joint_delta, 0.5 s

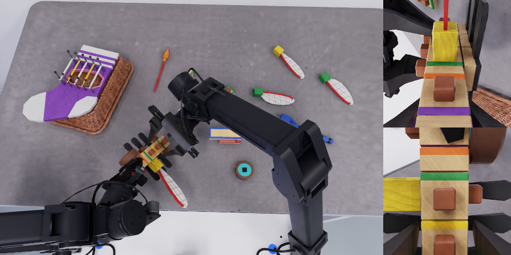R joints 42 118 93 -53 -53 -98, 226 88 116, -46 67 -58, 65 70 30, 45. L joints -83 51 34 -37 -55 72, 174 125 160, 85 -20 -49, -29 58 -76, 31. Camera -12 -14 824, 39 1 -92, 3 -100 0

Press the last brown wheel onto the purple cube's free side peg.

R510499488526505520498 L500500500500500500485
